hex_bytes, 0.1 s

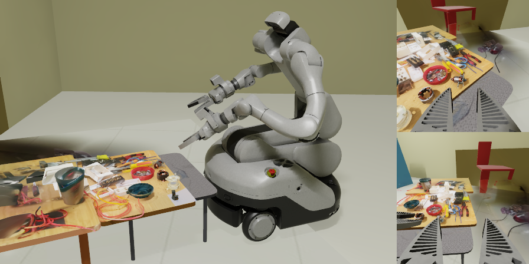R -27 625 2075, -85 42 -31, -34 1 94, 98. L -68 732 1841, -76 60 25, 31 -1 95, 56. Camera 864, 0 34 94, 100 0 0

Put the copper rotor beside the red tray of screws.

8008008008008008002B37F381F7DE80980C7F8803
